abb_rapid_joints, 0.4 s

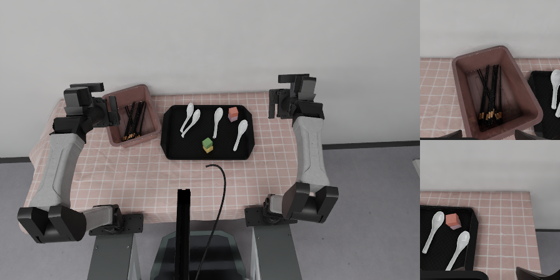R joints -11 75 75 -46 -9 -8, 331 -342 248, 71 2 -70, 1 -100 -1, 72. L joints 0 71 72 -41 1 0, 335 294 250, 76 -2 -65, -1 -100 2, 73. Camera -171 -49 979, 48 -3 -88, -6 -100 0
T_ROB_R: MoveAbsJ [-11.4,74.6,75.3,-46.0,-8.9,-7.7], vmax, fine, tool0;
T_ROB_R: g_MoveTo 71.7;
T_ROB_L: MoveAbsJ [-0.2,71.3,71.7,-41.2,1.0,-0.2], vmax, fine, tool0;
T_ROB_L: g_MoveTo 73.1;

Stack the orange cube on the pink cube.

T_ROB_R: MoveAbsJ [-11.3,74.5,77.2,-46.3,-8.8,-8.8], vmax, fine, tool0;
T_ROB_R: g_MoveTo 73.4;
T_ROB_L: g_MoveTo 73.7;
